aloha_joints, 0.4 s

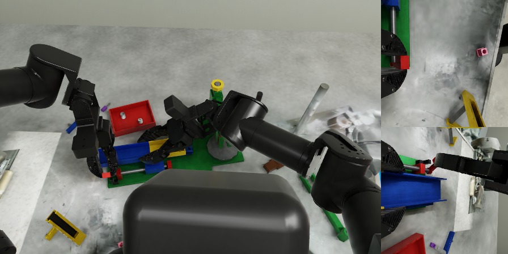R joints -61 -14 79 -66 -37 8 50, 445 178 61, -18 84 -51, 98 21 -1, 54. L joints -114 47 -140 -85 4 -51 -58, 366 268 79, -29 -6 -95, -22 98 0, 22. Camera -20 18 833, 59 2 -81, 4 -100 0
[-1.986, 0.818, -2.442, -1.489, 0.070, -0.882, -1.014, 0.21, -1.070, -0.243, 1.382, -1.144, -0.642, 0.146, 0.872, 0.51]

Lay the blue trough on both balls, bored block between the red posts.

[-1.981, 0.792, -2.435, -1.494, 0.088, -0.858, -1.017, 0.09, -1.070, -0.243, 1.382, -1.144, -0.642, 0.146, 0.872, 0.40]
